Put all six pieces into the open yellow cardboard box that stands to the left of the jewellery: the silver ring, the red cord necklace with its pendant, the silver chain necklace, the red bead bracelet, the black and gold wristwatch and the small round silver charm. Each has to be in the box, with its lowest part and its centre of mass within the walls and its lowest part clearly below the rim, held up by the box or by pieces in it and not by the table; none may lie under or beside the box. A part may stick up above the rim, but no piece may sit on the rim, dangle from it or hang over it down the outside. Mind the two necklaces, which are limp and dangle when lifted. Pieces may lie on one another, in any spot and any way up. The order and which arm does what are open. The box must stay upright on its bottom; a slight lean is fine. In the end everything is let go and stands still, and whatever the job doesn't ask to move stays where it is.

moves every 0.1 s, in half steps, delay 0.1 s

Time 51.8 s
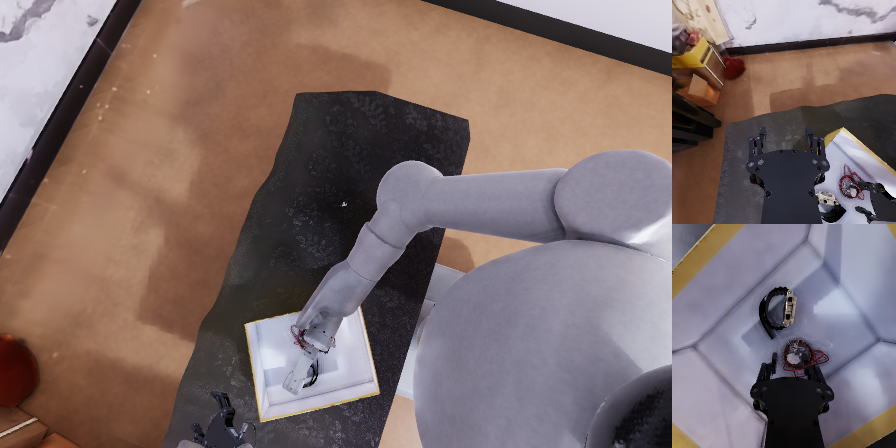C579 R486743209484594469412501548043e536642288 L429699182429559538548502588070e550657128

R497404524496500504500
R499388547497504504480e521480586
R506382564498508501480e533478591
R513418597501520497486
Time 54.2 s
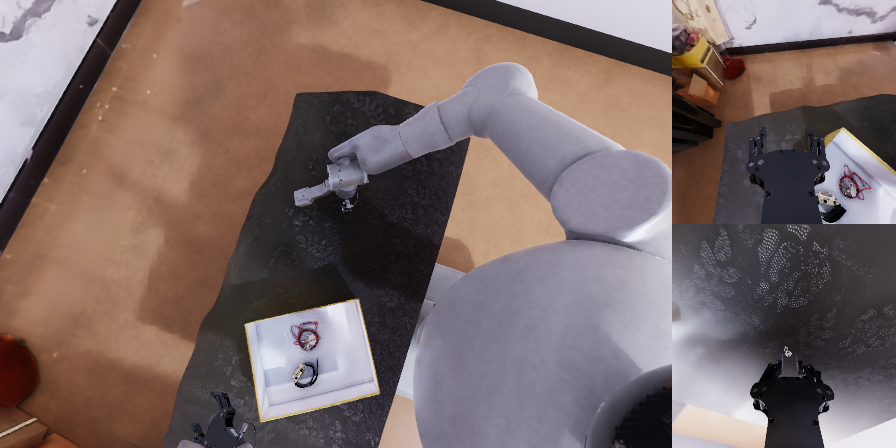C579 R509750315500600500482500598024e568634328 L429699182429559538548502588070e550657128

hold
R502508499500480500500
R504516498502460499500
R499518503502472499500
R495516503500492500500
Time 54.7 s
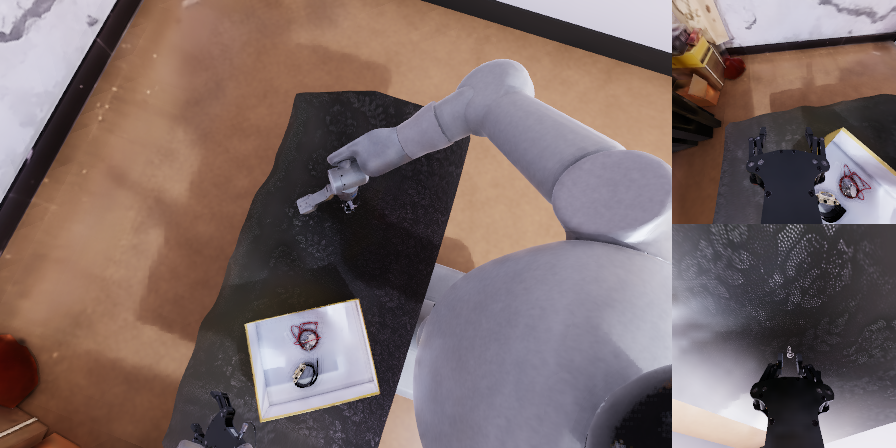C579 R509753314500600500465500594024e566633328 L429699182429559538548502588070e550657128

R496514504
R498510501
R500506500
hold
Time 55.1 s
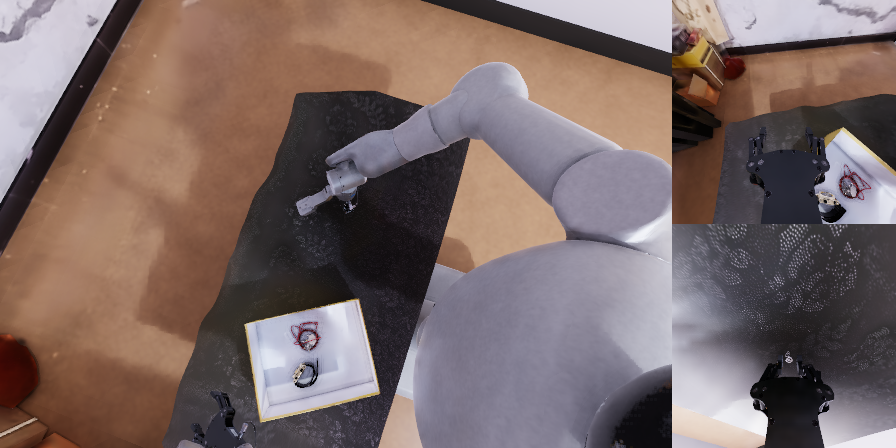C579 R509755314500600500465500594024e564634327 L429699182429559538548502588070e550657128

hold
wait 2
R502504499500500500476
R502506499500500500476
R502504499502500499487
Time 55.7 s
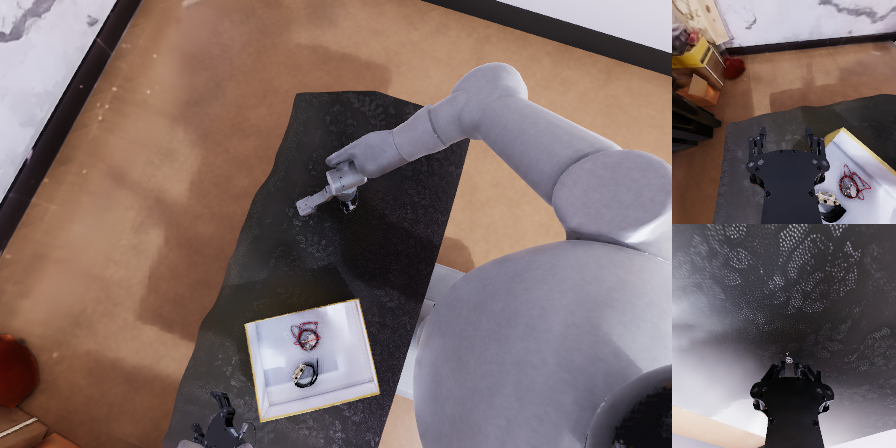C579 R509755314500600500465500594010e564634327 L429699182429559538548502588070e550657128

R501504502502500499490
R500488500499498503490
R502472499498494505490
R500452496497492508490
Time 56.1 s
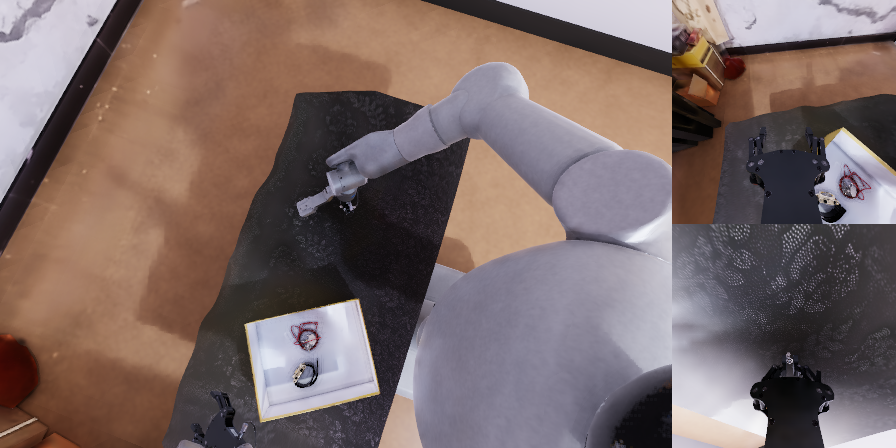C579 R509752313498600499463500593010e566631329 L429699182429559538548502588070e550657128

R494440492496490511490
R492438484496488511490
R493440477496488511490
R495464485497494508490
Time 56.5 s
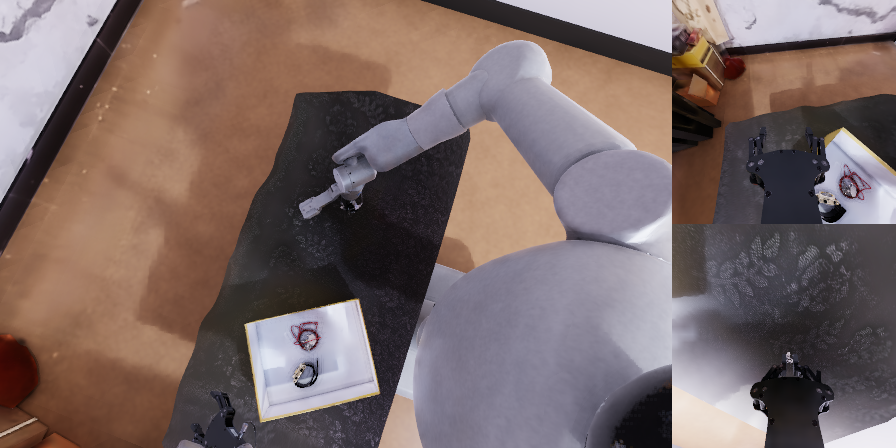C579 R509742309492600496456500590010e571627333 L429699182429559538548502588070e550657128

R496486500
R496496504
hold
hold
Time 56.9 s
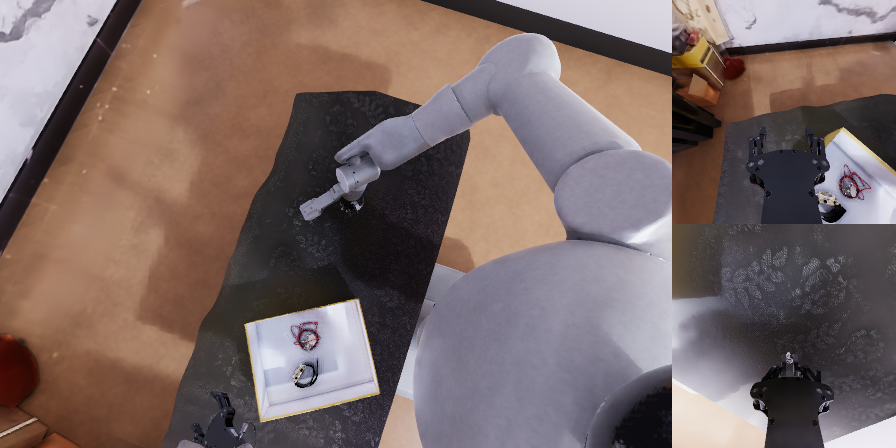C579 R509740309490599495456500590010e572625335 L429699182429559538548502588070e550657128

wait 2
R495490478499496503490
R492484453497492504490
R490474422496488504490
R489468403494484505490
R489464380492480506490
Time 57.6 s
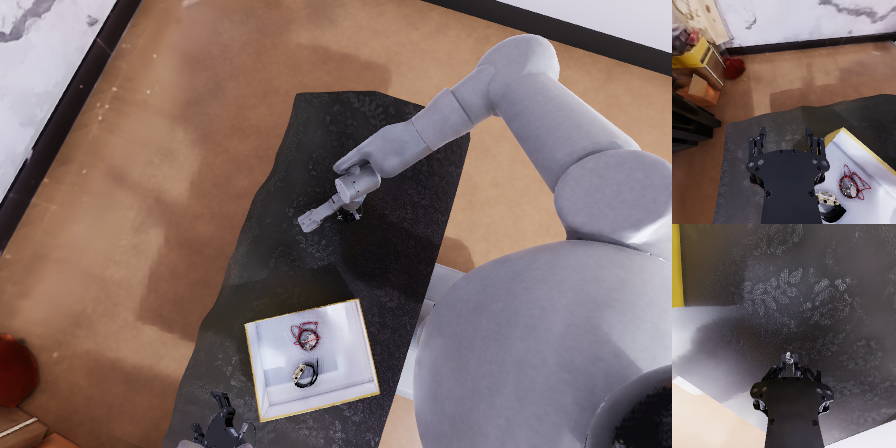C579 R506735296487599492449500586010e571626334 L429699182429559538548502588070e550657128

R487462372492480506490
R485458364490478507490
R484458367491478509490
R486460366491480509490
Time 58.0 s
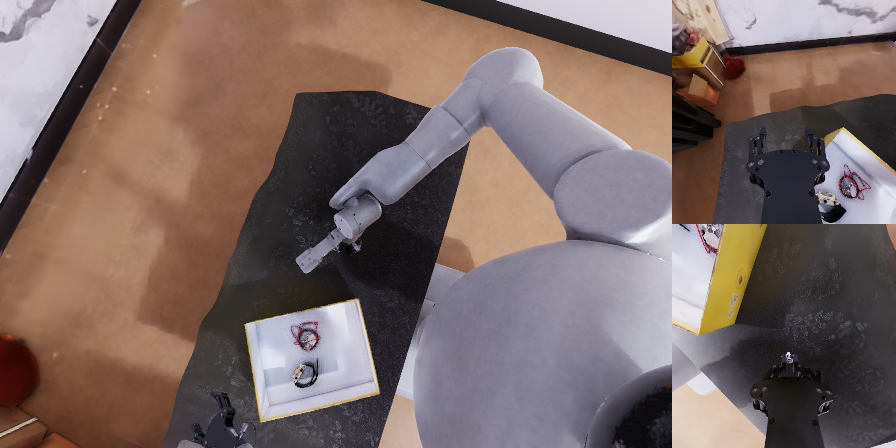C579 R502727271483597485437501578010e566631329 L429699182429559538548502588070e550657128

R487462363490480507490
R486466361492478506490
R484470362492478506490
R485478360490478507490
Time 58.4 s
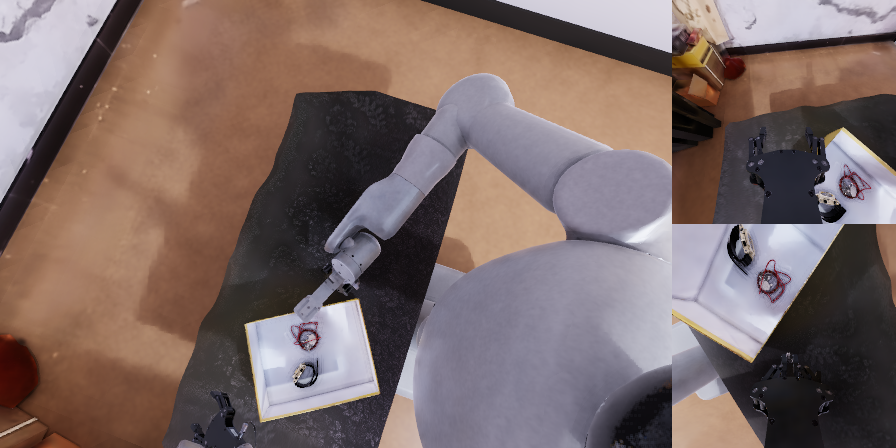C579 R499719244480595477426501567011e556637320 L429699182429559538548502588070e550657128

R485488364491478509490
R485512369493478508490
R484534371493480508490
R489574398499486503490
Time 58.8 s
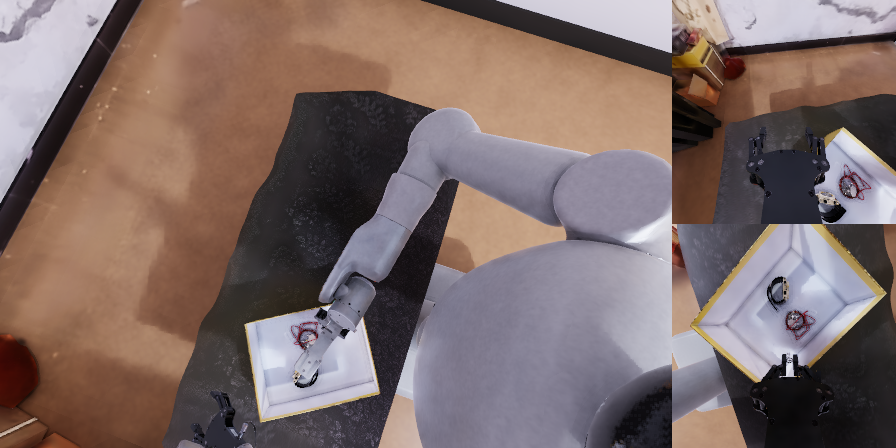C579 R495721217478592468417500556011e546642306 L429699182429559538548502588070e550657128

R493604423504492498490e464522406
R501608453505498497490
R503598470505498497490
R505576484
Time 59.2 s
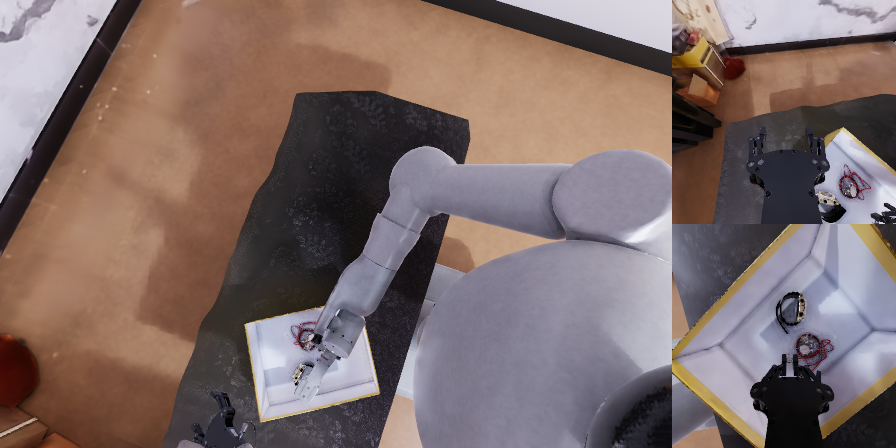C579 R493741206480593470415499553010e541646290 L429699182429559538548502588070e550657128

R504556491503500496490
R505538493503500496514
R504528496502500499514
R504516496500500500511e512512487
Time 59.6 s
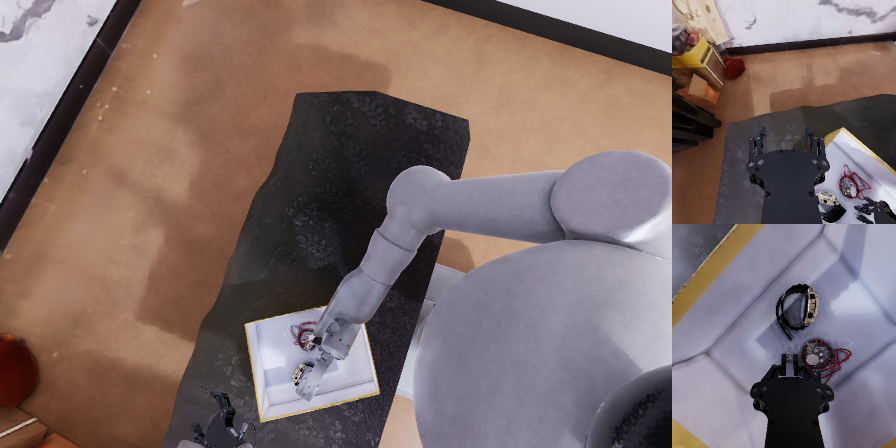C579 R493749204481594471415499553021e541648284 L429699182429559538548502588070e550657128

R506508499e510510493
R505504497
R504502500
R504502500
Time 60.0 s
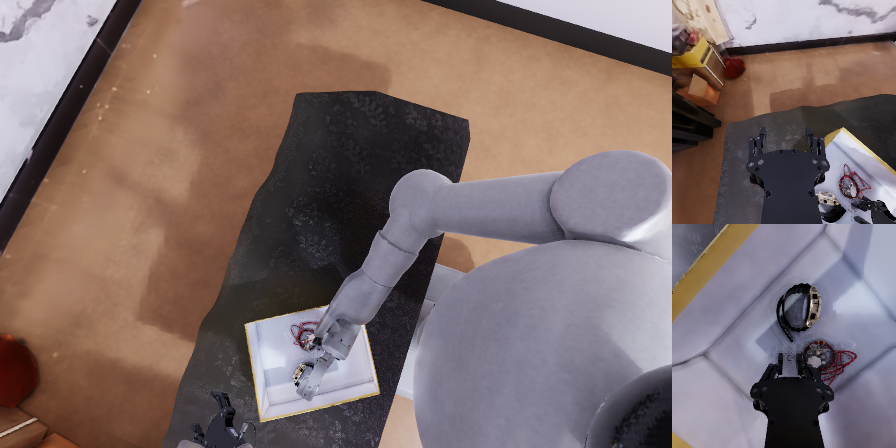C579 R494750204481594471415500553022e541648283 L429699182429559538548502588070e550657128

R504502498
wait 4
R502480504
R504460507
R502432513496500504500
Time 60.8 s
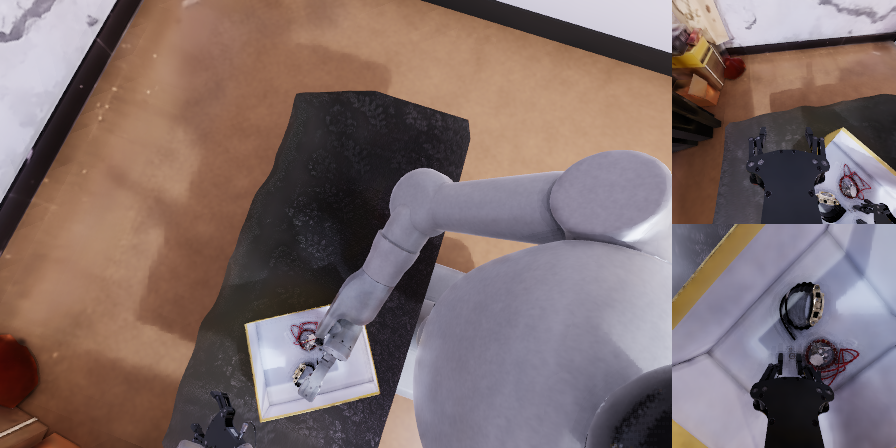C579 R495746204482594471415500553022e542648286 L429699182429559538548502588070e550657128

R502416517494500505500
R509396527494500505540
R512382532492500506540
R515390539492500506535
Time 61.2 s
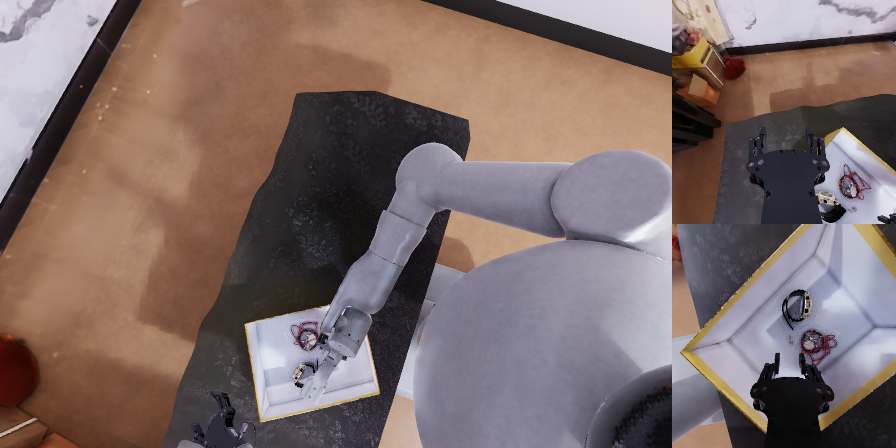C579 R498727209479592467415500553053e545646298 L429699182429559538548502588070e550657128

R517404543494500505516
R516428537496500504506
R511448530
R505474520
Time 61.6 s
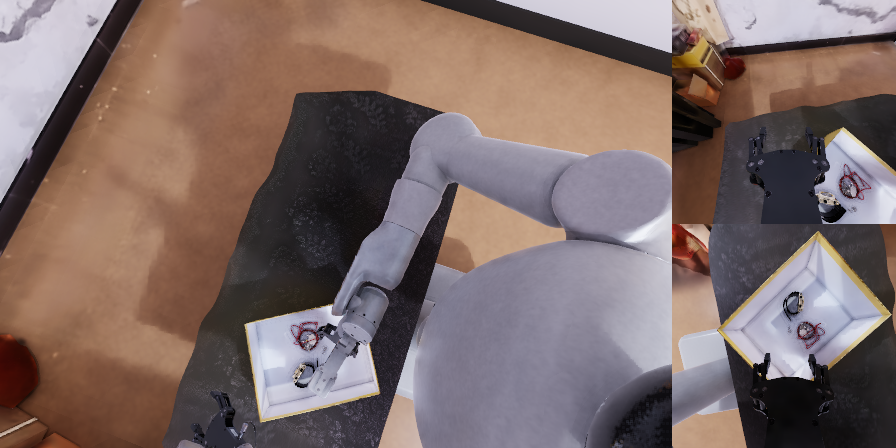C579 R502712216478590464415500553068e550643309 L429699182429559538548502588070e550657128

R497490508
R496498502
R496498502
R496498502
R496496502
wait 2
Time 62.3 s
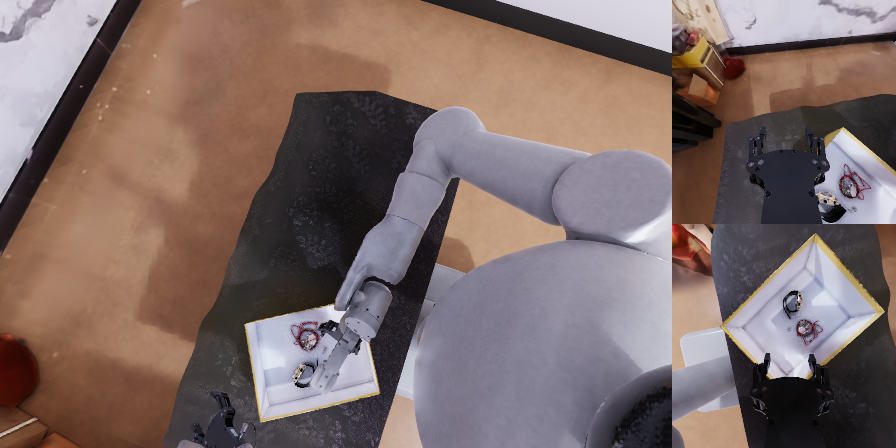C579 R502710217477590464415500553068e551642311 L429699182429559538548502588070e550657128

hold
hold
hold
hold
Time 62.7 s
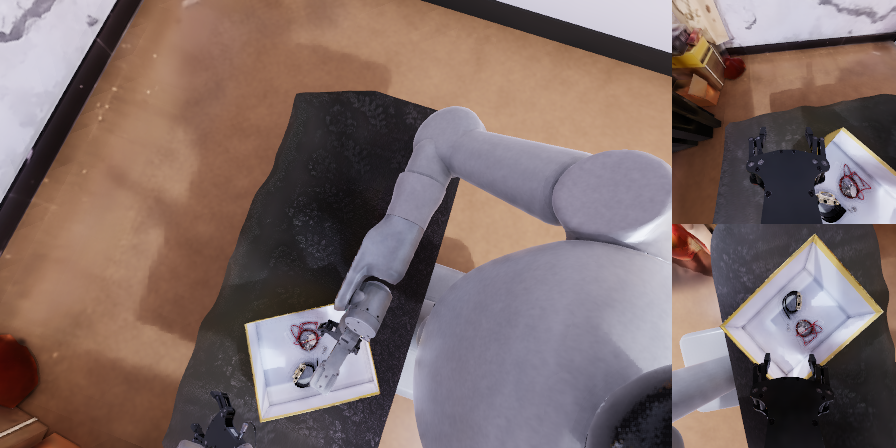C579 R502710217477590464415500553068e551642311 L429699182429559538548502588070e550657128

hold
hold
hold
hold
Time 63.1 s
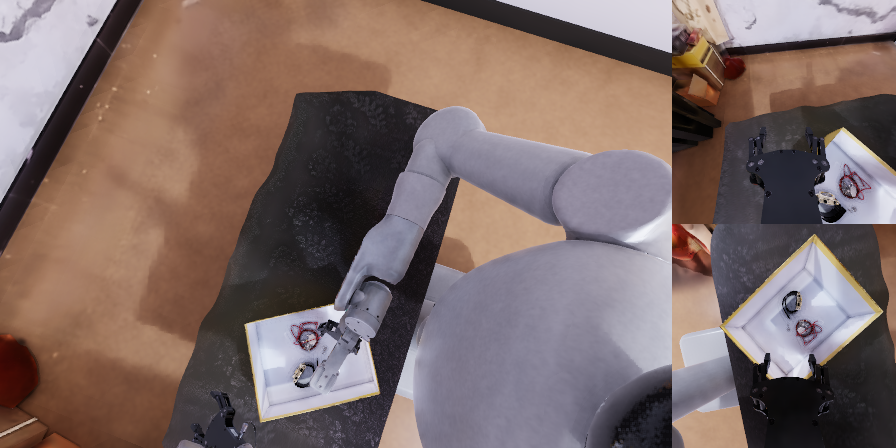C579 R502710217477590464415500553068e551642311 L429699182429559538548502588070e550657128

hold
hold
hold
hold
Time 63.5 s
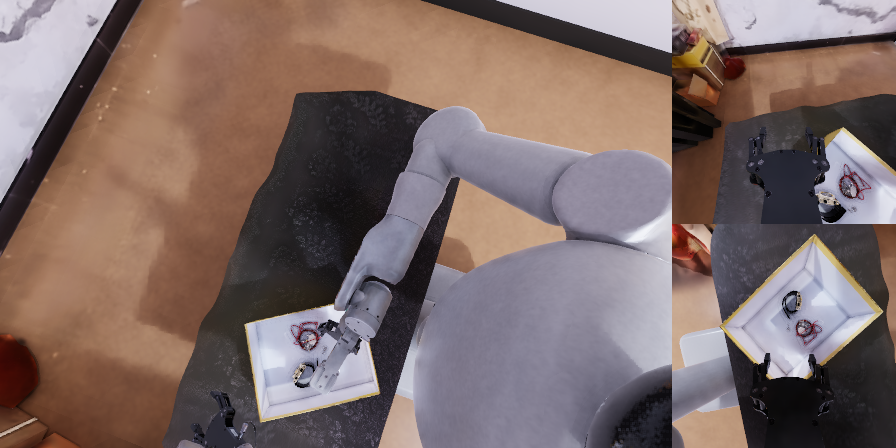C579 R502710217477590464415500553068e551642311 L429699182429559538548502588070e550657128

done
